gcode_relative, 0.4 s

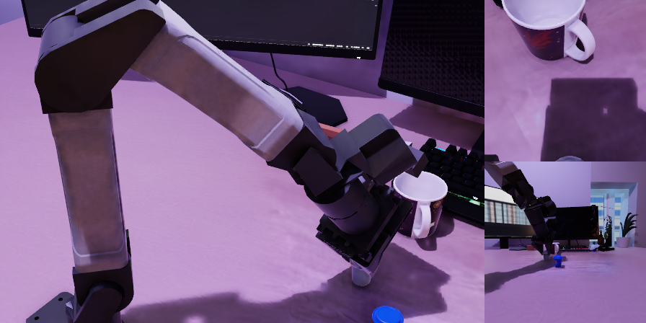R 276 -217 40, 62 -14 -78, -22 -97 -1, 34. Camera -336 -441 611, 70 47 -54, 56 -83 0

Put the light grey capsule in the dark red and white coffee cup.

G91 G1 X-4.0 Y4.2 Z16.2 A1.0 B1.4 C-0.4 S24.1
